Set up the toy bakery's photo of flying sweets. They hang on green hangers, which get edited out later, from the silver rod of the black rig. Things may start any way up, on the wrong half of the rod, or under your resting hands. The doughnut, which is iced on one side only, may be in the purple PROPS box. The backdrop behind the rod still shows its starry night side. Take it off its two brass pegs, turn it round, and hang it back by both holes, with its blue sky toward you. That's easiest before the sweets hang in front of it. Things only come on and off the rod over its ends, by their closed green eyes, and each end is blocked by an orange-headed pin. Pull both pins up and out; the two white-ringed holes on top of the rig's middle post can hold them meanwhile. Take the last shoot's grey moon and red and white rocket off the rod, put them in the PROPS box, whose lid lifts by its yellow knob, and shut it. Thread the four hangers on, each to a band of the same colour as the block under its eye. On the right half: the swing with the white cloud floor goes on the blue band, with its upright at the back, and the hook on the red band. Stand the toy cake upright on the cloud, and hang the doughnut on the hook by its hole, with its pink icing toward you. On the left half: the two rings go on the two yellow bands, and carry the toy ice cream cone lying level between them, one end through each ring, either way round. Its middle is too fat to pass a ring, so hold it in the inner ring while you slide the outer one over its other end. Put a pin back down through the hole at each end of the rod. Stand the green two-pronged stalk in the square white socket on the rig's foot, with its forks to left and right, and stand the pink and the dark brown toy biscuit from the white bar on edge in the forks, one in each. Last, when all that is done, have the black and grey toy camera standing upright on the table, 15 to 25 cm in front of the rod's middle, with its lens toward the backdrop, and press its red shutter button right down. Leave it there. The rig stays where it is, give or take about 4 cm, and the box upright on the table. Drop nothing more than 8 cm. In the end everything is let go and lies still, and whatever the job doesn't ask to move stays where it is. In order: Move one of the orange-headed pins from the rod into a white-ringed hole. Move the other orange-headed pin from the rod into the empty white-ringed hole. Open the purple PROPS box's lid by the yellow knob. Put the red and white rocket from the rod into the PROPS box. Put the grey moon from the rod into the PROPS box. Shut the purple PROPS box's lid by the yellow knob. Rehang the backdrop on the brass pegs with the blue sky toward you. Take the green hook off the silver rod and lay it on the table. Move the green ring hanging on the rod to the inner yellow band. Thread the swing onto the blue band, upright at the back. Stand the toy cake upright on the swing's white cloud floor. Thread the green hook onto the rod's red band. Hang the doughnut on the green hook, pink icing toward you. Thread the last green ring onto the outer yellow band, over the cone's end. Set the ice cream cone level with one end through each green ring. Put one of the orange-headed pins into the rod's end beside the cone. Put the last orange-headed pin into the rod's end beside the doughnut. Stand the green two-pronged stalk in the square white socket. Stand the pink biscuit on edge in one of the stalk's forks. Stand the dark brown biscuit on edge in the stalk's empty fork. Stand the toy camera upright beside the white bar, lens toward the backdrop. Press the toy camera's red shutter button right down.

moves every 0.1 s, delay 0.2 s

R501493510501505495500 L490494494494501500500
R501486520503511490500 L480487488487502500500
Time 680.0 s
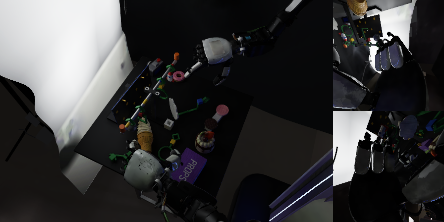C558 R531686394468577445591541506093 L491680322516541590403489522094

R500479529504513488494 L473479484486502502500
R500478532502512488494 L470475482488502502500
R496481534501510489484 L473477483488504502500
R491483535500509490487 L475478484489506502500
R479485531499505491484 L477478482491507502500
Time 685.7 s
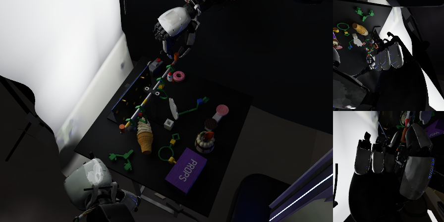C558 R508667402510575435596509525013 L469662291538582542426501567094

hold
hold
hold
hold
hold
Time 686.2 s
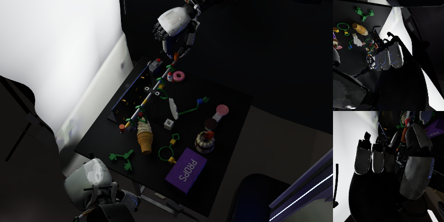C558 R508667402510575435596509525013 L469662291538582542426501567094

R501488500
R501476501
R493471496501494502490
R485472490500489501490
R478481480499488500490
R473487474499488500490
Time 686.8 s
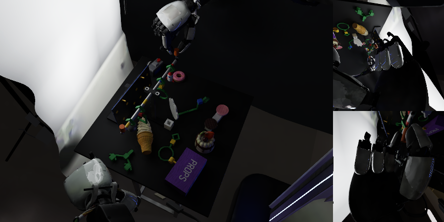C558 R507660400514576437595508530013 L469662291538582542426501567094

R473491470499487499490
R481494479500491499490
R482497477500492500490
R481499474500490500490
R478501469499488499490
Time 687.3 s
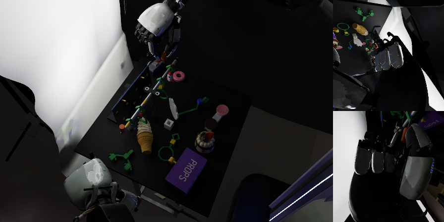C558 R497655390526576440589506546013 L469662291538582542426501567094

R484500476499491499490
R487501477499492499490
R488501479499492500490
R488502479499493500490
R490501480499494501490
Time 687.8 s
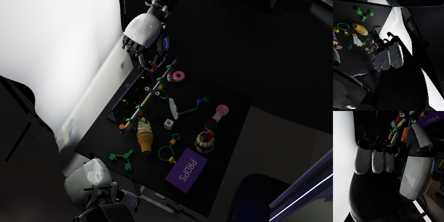C558 R489655378536576446579507561013 L469662291538582542426501567094

R492501484500495500490
R494501490500497500490
R496504495499498500490
R499506498499498500490
R500508500
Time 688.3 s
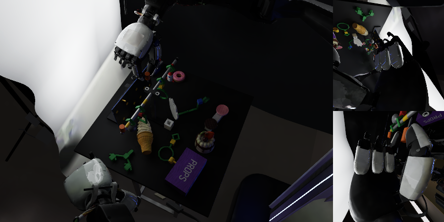C558 R485656370539576449573508568013 L469662291538582542426501567094

R499507500500499500490
R499507499499498501490
R499506499
R500503501
R500500502
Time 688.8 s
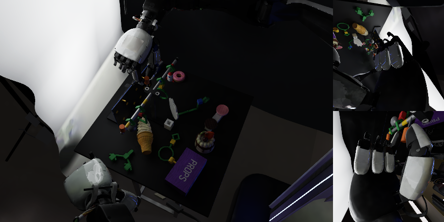C558 R484659369541577450570508570013 L469662291538582542426501567094

R500499502
R500499502
R500499502
R500499502
R500500502
hold
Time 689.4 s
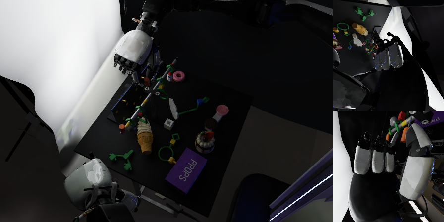C558 R485660369541576450570509571013 L469662291538582542426501567094

R499503502
R499506502
R499508501
R499508498
R499507497
R500509498
R500506499
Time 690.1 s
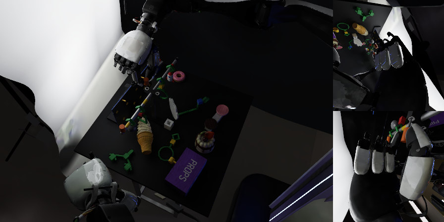C558 R484662370540576449571510570013 L469662291538582542426501567094

R500503499
hold
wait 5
R500504500
R500506500
R500507500 L498497514502503500491
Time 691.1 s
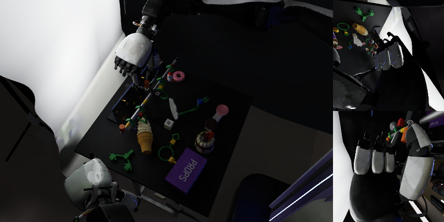C558 R484664370541576449570509571013 L469662291538582542426501567094

R500506500 L497494529503506500491
R500504500 L497494531503506499494
R500502500500500500520 L497494534503507500477
R500501500500500500520 L497494535503507500478
R499487502500500500515 L497494538503507499466
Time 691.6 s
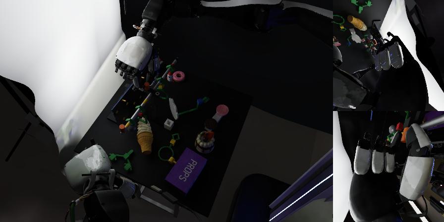C558 R484667369541576450570509571013 L469660298541580543430498571088

R499473504500500500510 L498494541503508499475
R498468507500502501507 L499495541503509500471
R499470508500505501505 L499496542503509500481
R501482508500504500500 L500497531502506499489
R508490517501507500500 L502501531501505499500
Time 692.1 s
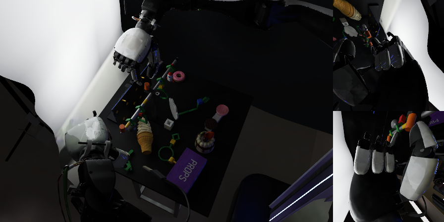C558 R484660371541576450571508570024 L467656315546578543438493578043

R515494524502511498500 L503505535502506500500
R516495527502512499500 L503506534502506500500
R518495529501512500500 L504504522500504499500
R522498531502512500500 L501503508
R526500534502512499500 L500502501
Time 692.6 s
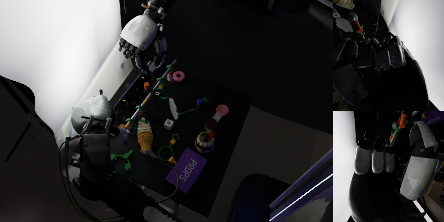C558 R489655379535576446581503558024 L468656331550576541447489584033

R518500524501508500500 L499502499
R518500523501509501500
R522500523501511500500
R527500528502512500500
R529502532502513500500
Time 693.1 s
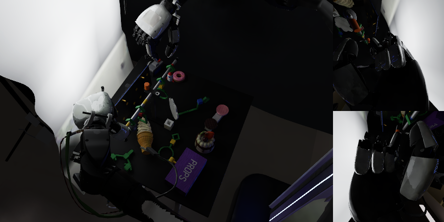C558 R498656391527577443590500543024 L468657332551576541448490585033

R529502531502514501500
R529502530502514501500
R519501520501508501500
R520501519501508501500
R524502521501511501500
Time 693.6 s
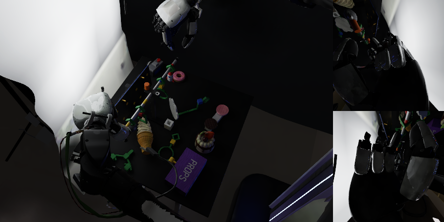C558 R510657403517579441597498525024 L468657332551576540448490585033

R529503526502513501500
R531505529502514501500
R531505527502514502500
R528504523502513502500
R520502516501508501500
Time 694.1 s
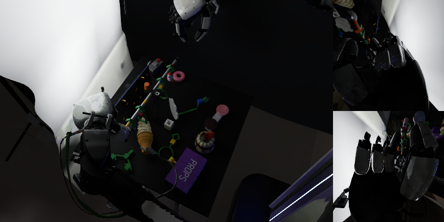C558 R522659414504581441600498504024 L468657332551576540448490585033

R516501513501506501500
R514501510500507501500
R514502510500507501500
R512502510501505501500
R510501508501504500500
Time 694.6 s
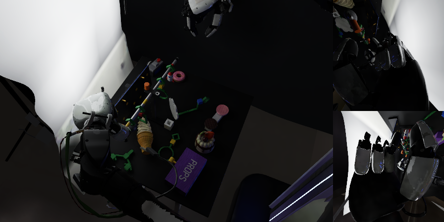C558 R531660422495582443599499490024 L468657332551576540448490585033

R508500505500504500500
R506500504500503501500
R506500504500503501500
R507501505
R506501504500502501500
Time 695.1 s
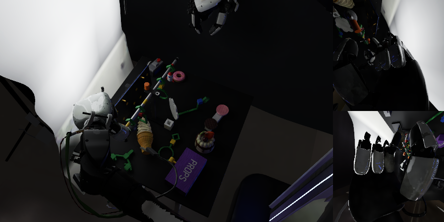C558 R535661425491583445599499484024 L468657332551576540448490585033

R504500502
hold
hold
hold
hold
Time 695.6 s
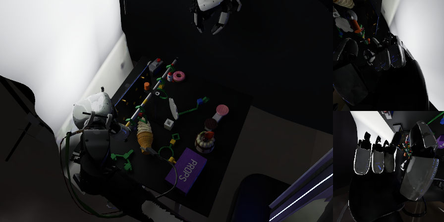C558 R536661426490583445598500481024 L468657332551576540448490585033

L500506500
L500513500
L500511500
L501511501
L501510502
L502511502
L501506502
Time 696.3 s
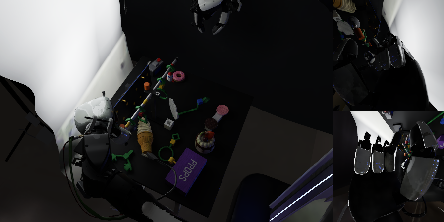C558 R537661426489583445598500481024 L468661332551576540448490585033

L502505503
L501506503
L502508503
L502508503
L502506503
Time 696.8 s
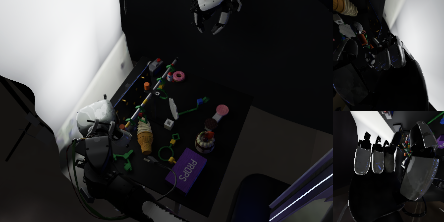C558 R537661426489583445598500481024 L468665332551576540448490585033

L501504502500501499468
L501501502501501499468
L500500502501500500482
L501500501500500500490
L501500501500500500490
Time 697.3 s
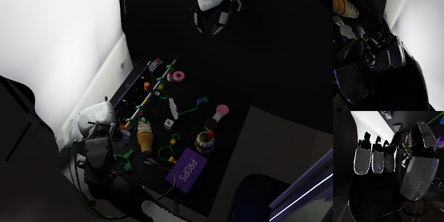C558 R537661426489583445598500481024 L468667333551576540448490585013

L501499501500500500490
hold
hold
hold
hold
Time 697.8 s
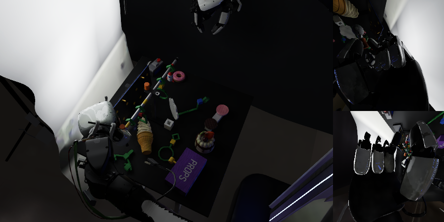C558 R537661426489583445598500481024 L468667333551576541448490585013

L501488500
L501475499
L504468508502506501490
L508469517503511502490
L515478527502513501490
L520484533502513500490
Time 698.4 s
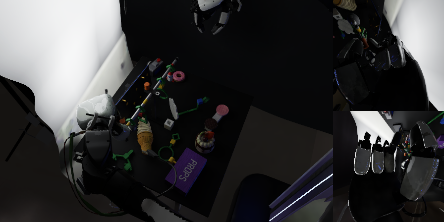C558 R537661426489583445598500481024 L470659334553576538451490587013

L523489535502513499490
L515493524501509500490
L516497523500509500490
L519500527500511500490
L523501532500513500490
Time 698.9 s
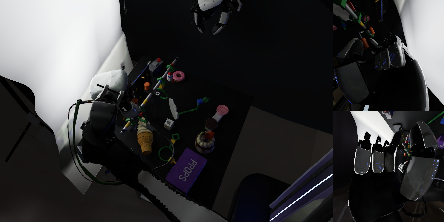C558 R537661426489583445598500481024 L478654346559575529469488594013

L518501524500509499490
L517503522499508499490
L515505520499508500490
L514505521499508500490
L515504520500508499490
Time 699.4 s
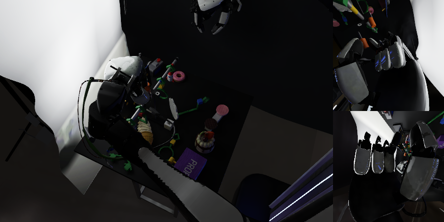C558 R537661426489583445598500481024 L486654357562576519484488598013

L512503516500506500490
L508503510500504500490
L504505506
L502508503500502499490
L501509502
